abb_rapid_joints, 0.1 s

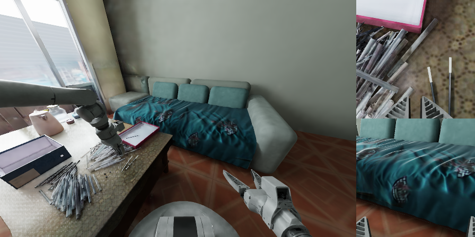R joints -128 4 7 -162 4 -16 6, 333 -257 134, 93 0 -37, 0 -100 0, 119. L joints -74 64 141 -93 -108 61 5, 507 390 76, 17 -3 -99, -31 -95 -2, 12. Base. Camera 37 23 593, 87 0 -49, 0 -100 -1
T_ROB_R: MoveAbsJ [-128.3,3.6,7.2,-162.2,4.2,-15.9,5.6], vmax, fine, tool0;
T_ROB_R: g_MoveTo 119.0;
T_ROB_L: MoveAbsJ [-74.3,63.5,140.6,-92.7,-108.4,61.0,5.2], vmax, fine, tool0;
T_ROB_L: g_MoveTo 12.3;
Set_base [0.0,0.0,0.0];

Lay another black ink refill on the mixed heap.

T_ROB_L: MoveAbsJ [-73.5,63.6,140.6,-95.7,-110.6,59.3,7.9], vmax, fine, tool0;
T_ROB_L: g_MoveTo 13.4;
